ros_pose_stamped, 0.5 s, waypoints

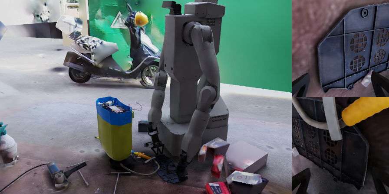R 257 137 49, -7 58 -81, 6 -81 -58, 89. L 244 444 47, 4 -39 -92, -2 -92 39, 89. Camera 942 1776 1176, -31 -89 -34, -94 33 0
right_pose: {position: {x: 0.2575, y: 0.1370, z: 0.0486}, orientation: {x: -0.951, y: -0.041, z: 0.026, w: 0.305}}
right_gripper: {position: 0.0893}
left_pose: {position: {x: 0.2435, y: 0.4436, z: 0.0475}, orientation: {x: 0.980, y: -0.007, z: 0.023, w: 0.197}}
left_gripper: {position: 0.0888}

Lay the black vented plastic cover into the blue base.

right_pose: {position: {x: 0.2585, y: 0.1413, z: 0.0420}, orientation: {x: -0.950, y: -0.046, z: 0.025, w: 0.306}}
right_gripper: {position: 0.0890}
left_pose: {position: {x: 0.2462, y: 0.4373, z: 0.0366}, orientation: {x: 0.978, y: -0.007, z: 0.025, w: 0.206}}
left_gripper: {position: 0.0899}
